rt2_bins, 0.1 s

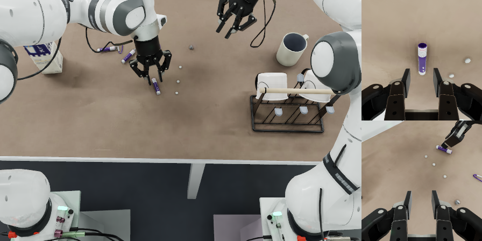R 541 -161 147, -57 49 -65, 66 75 -1, 33. L 421 60 45, -38 -13 -92, 34 -94 0, 36. Camera -146 -27 998, 40 0 -91, 2 -100 1

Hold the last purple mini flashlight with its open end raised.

0 128 128 128 128 128 128 161 128 128 124 128 128 128 150
